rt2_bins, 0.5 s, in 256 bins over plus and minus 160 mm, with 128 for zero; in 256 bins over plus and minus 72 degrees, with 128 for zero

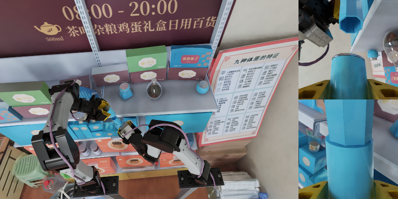R 283 115 -3, 82 56 -15, 57 -78 26, 41. L 281 163 168, 7 -77 -64, 100 9 0, 33. Camera -153 -19 867, 57 -2 -82, -7 -100 -3

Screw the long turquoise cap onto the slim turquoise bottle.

0 129 128 129 128 128 129 255 129 129 126 128 128 128 254
